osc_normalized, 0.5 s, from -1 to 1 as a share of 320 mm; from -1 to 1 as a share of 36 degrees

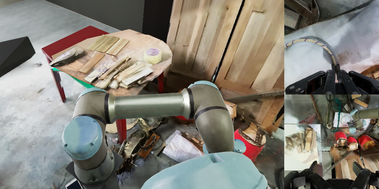R 376 -378 963, 49 1 -87, 0 100 1, 88. L 515 -72 89, 0 18 -98, 47 87 16, 5. Camera -123 2 1243, 55 41 -73, 59 -81 0

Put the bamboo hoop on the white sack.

[0.000, 0.000, 0.000, 0.000, 0.000, 0.000, -1.00, -0.003, 0.002, -0.007, 0.014, -0.013, 0.002, 0.28]
